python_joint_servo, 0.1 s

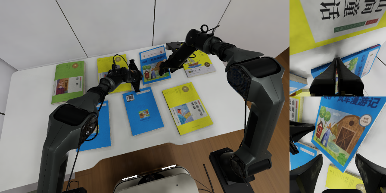R joints 2 130 -97 24 59 -24, 456 -193 66, 4 38 -93, 27 -90 -35, 71. L joints -31 148 -111 -24 25 -95, 490 -61 16, 38 -46 -80, 90 -3 44, 0. Camera 93 9 664, 39 -9 -92, -23 -97 0
right.servo_j([0.030, 2.261, -1.701, 0.426, 1.027, -0.411])
right.gripper.move(0.071)
left.servo_j([-0.536, 2.583, -1.944, -0.427, 0.431, -1.656])
left.gripper.move(0.000)

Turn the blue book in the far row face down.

right.servo_j([0.156, 2.064, -1.363, 0.438, 0.577, -0.523])
right.gripper.move(0.070)
left.servo_j([-0.581, 2.586, -1.948, -0.441, 0.444, -1.661])
